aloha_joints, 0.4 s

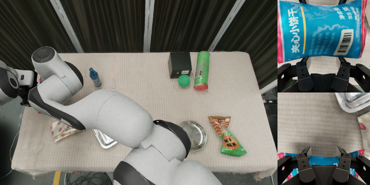R joints 40 69 19 -49 -12 123 89, 515 390 63, -2 18 -98, -99 -14 -1, 55. L joints 35 25 -7 -124 -6 146 70, 494 509 63, 2 -11 -99, -99 -16 0, 55. Camera 205 12 871, 39 3 -92, 6 -100 0
[0.617, 0.428, -0.117, -2.162, -0.097, 2.553, 1.227, 0.65, 0.702, 1.198, 0.330, -0.859, -0.203, 2.145, 1.553, 0.65]

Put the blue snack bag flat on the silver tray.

[0.584, 0.324, -0.133, -2.294, -0.113, 2.579, 1.155, 0.65, 0.624, 1.007, 0.359, -1.188, -0.192, 2.264, 1.525, 0.65]
